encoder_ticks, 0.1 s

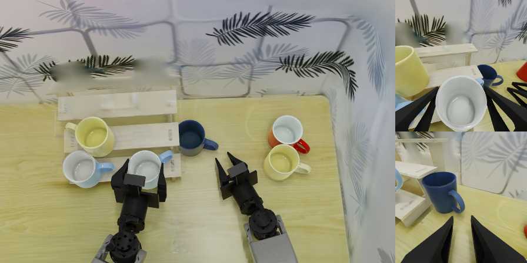R joints 17 -10 11 95 -2 -4 12, 506 -114 60, 87 38 -31, 40 -92 0, 32. L joints -19 18 -24 -114 14 16 -18, 478 85 167, 93 -19 -32, -20 -98 1, 81. Camera 252 -27 1292, 26 -2 -96, -5 -100 0
2244,1940,2174,3124,2022,2007,2183,32,1827,2255,1780,755,2203,2235,1846,81

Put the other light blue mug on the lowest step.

2238,1940,2178,3114,2025,2012,2184,33,1827,2252,1781,758,2196,2220,1840,65
